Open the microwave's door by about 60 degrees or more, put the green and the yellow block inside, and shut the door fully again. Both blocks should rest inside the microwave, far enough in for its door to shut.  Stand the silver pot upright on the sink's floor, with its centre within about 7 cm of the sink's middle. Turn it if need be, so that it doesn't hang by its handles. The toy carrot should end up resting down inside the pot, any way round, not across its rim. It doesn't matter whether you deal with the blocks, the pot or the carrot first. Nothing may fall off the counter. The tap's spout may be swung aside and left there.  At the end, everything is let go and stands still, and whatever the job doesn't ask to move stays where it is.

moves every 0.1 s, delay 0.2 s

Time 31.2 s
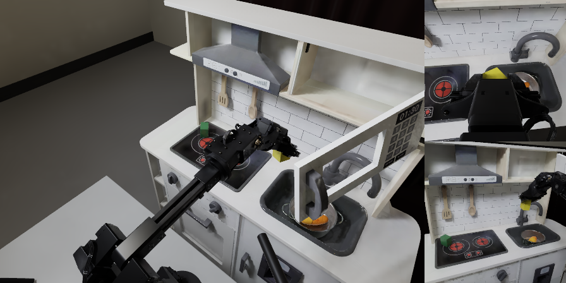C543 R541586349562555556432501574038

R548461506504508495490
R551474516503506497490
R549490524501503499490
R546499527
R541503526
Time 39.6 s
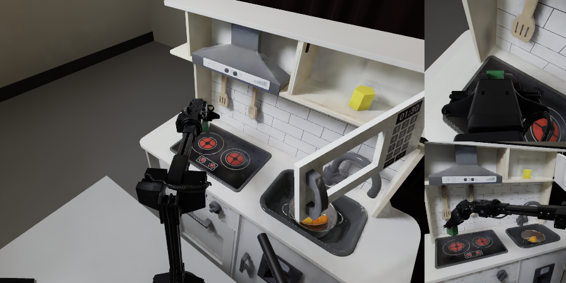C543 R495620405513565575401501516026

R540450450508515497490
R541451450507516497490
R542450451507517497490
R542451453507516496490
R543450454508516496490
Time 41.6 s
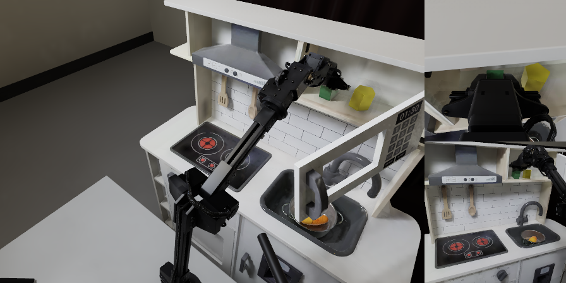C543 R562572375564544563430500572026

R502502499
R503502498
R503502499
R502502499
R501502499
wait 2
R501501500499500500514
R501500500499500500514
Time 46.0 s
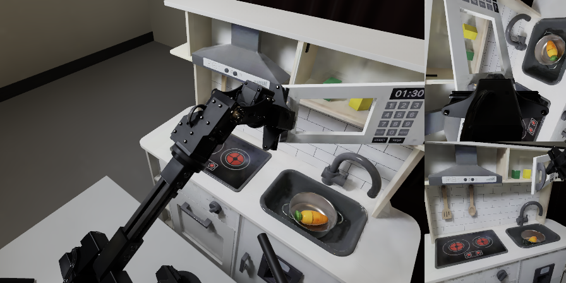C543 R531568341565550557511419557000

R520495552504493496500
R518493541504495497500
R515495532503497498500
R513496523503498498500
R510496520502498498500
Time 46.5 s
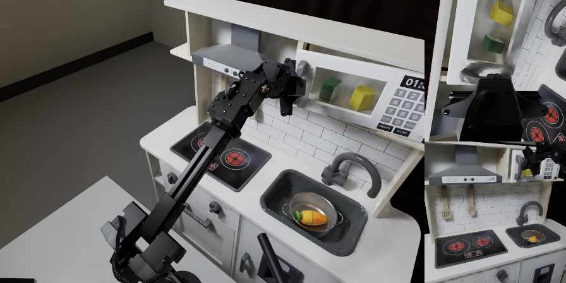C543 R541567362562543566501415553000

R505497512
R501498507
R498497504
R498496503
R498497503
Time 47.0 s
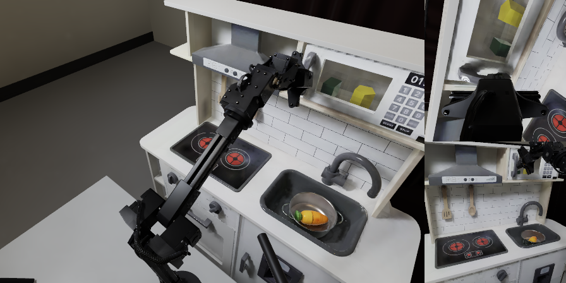C543 R544567366561541567500415552000

R499498502
R499498502
R499499502
hold
hold
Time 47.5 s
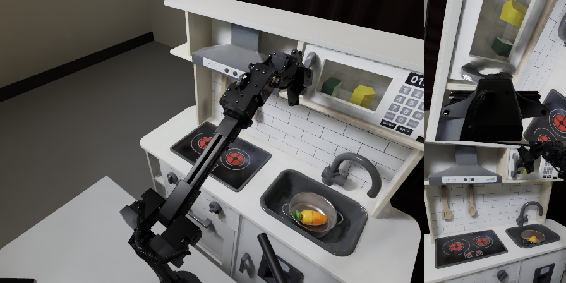C543 R544566366561541568500414552000

R492503493501500500540
R486505485501500500540
R479505477501500500540
R478507472500501500526
R480501474501501499513
R485501479501501500505
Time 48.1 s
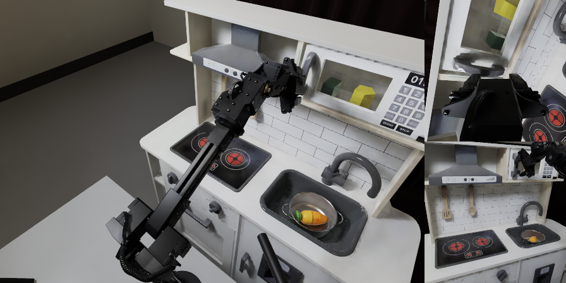C543 R538569361560541569499415552051

R493501487
R498500493
R500500495
R500500495
R500501496
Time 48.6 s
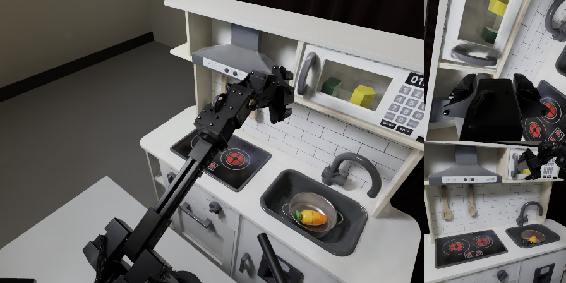C543 R534569357560540569498414551056

R500500495
R501501496
R500500497
hold
hold
hold
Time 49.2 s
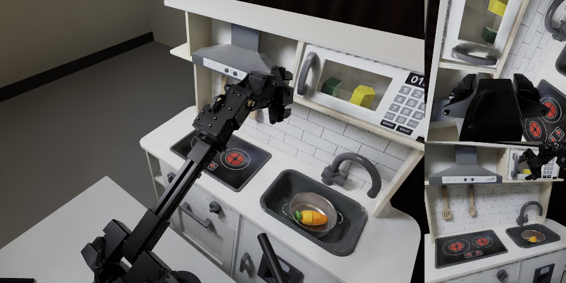C543 R534569357560540569498414551056

hold
hold
hold
hold
hold
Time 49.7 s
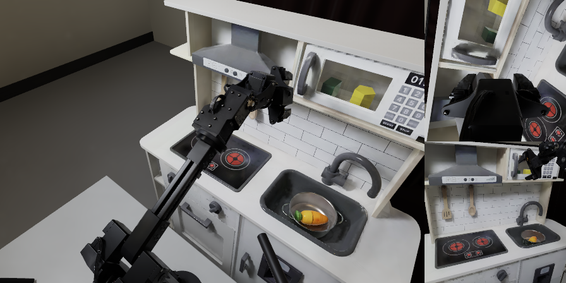C543 R534569357560540569498414551056

hold
hold
hold
hold
hold
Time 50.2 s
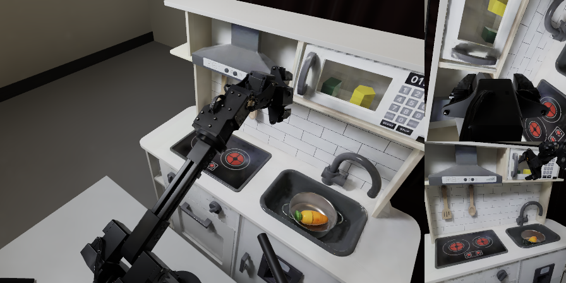C543 R534569357560540569498414551056

done
